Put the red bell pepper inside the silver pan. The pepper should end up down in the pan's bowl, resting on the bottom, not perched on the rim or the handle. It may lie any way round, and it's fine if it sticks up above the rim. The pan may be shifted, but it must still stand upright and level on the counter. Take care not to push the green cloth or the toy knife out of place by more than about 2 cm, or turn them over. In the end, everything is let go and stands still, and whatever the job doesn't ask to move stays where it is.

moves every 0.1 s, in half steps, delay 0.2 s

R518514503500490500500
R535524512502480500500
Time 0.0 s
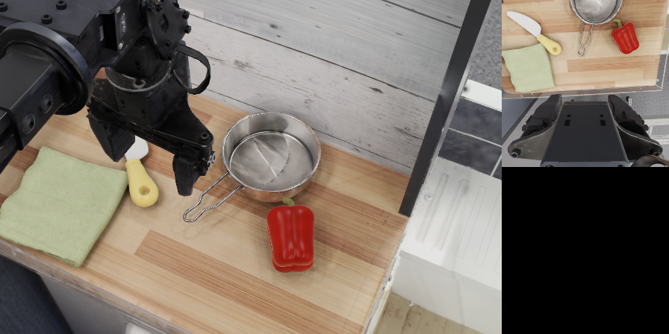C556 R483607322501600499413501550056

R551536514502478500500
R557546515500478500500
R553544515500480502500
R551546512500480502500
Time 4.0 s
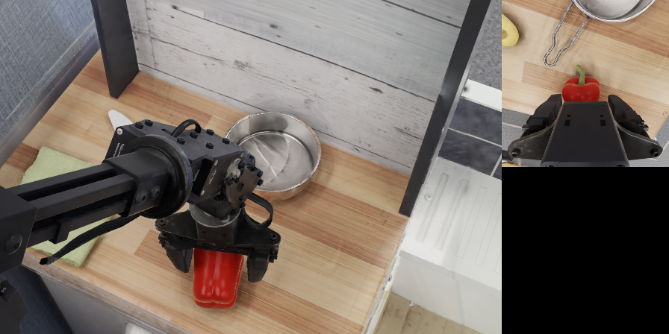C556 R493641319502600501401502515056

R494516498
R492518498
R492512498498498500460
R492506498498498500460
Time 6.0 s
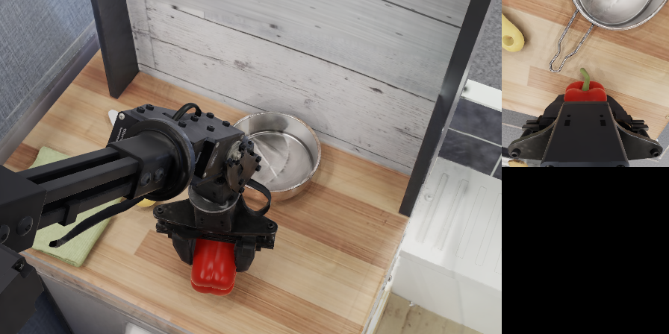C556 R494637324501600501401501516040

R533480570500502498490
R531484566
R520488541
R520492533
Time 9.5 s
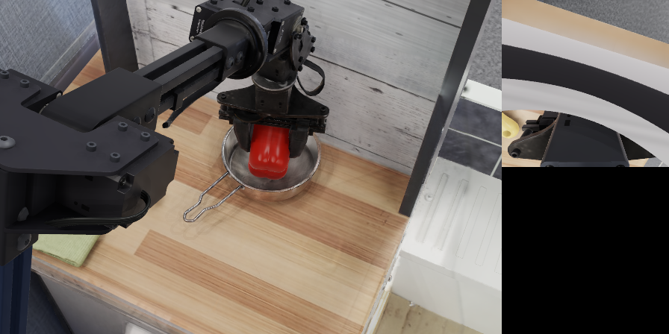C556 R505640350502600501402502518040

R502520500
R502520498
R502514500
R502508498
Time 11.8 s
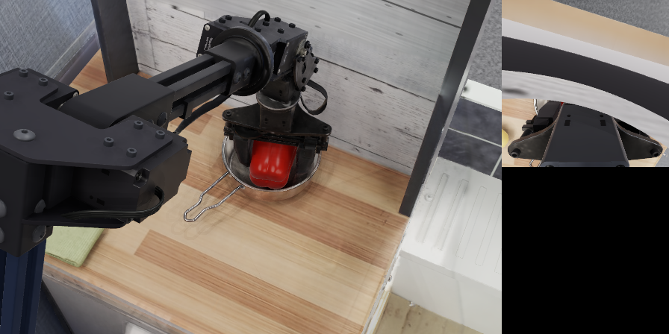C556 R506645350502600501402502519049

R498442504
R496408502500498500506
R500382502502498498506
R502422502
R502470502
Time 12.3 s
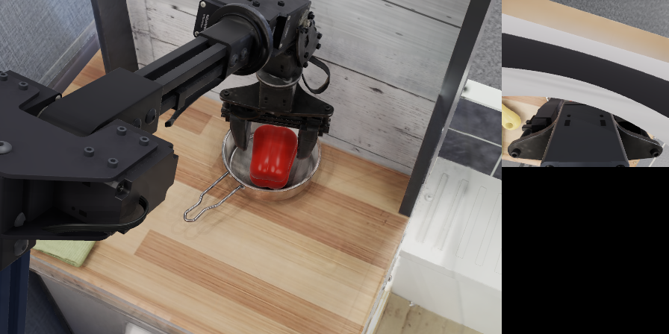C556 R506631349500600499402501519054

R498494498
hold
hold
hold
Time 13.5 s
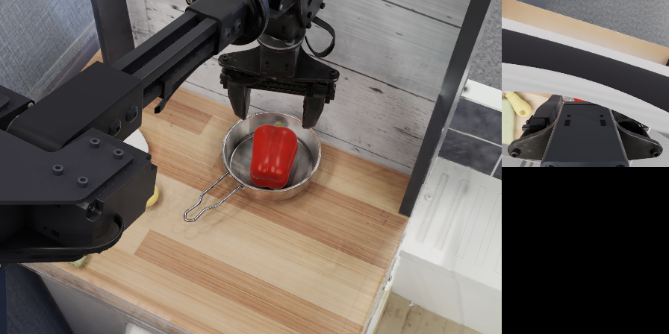C556 R506626350502600502402501519055

hold
hold
hold
hold
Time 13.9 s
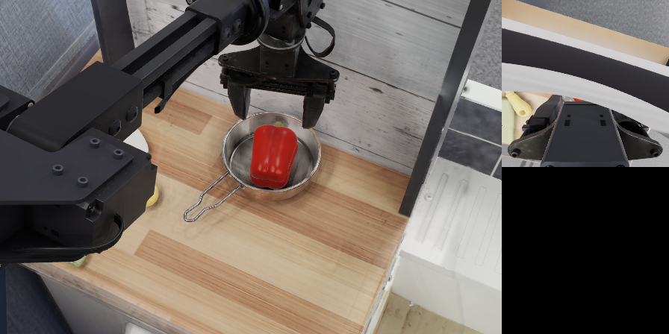C556 R506626350502600502402501519055

done
